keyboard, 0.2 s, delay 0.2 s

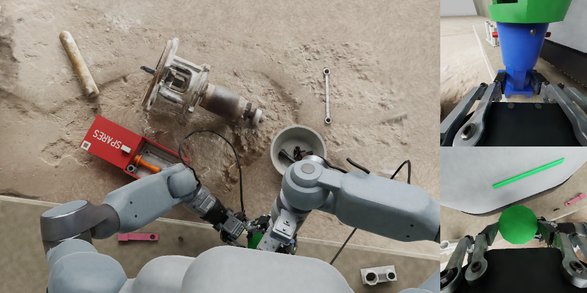R 106 1247 12, -22 89 -40, -88 0 47, 80. L 111 1391 14, 75 35 -56, -60 0 -80, 44. Camera 1551, 0 98 21, 100 0 0

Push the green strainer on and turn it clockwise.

R> f5 w1 x41 L> x44
